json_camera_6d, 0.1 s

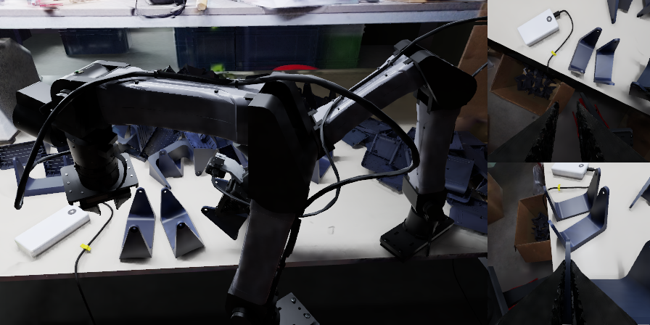R -50 105 744, -70 60 39, 13 -43 89, 8. L -237 74 593, -19 61 77, 88 -24 41, 28. Camera 616, 0 -82 -57
{"right": {"position": [-0.050, 0.105, 0.744], "rotation": [-0.705, -0.672, -0.227, 0.126, -0.434, 0.892], "gripper": 0.008}, "left": {"position": [-0.237, 0.074, 0.593], "rotation": [-0.435, -0.754, 0.492, 0.881, -0.244, 0.406], "gripper": 0.028}}

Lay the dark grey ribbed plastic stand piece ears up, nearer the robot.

{"right": {"position": [-0.050, 0.081, 0.711], "rotation": [-0.463, -0.764, -0.450, -0.002, -0.507, 0.862], "gripper": 0.000}, "left": {"position": [-0.237, 0.074, 0.593], "rotation": [-0.436, -0.754, 0.491, 0.881, -0.245, 0.405], "gripper": 0.028}}
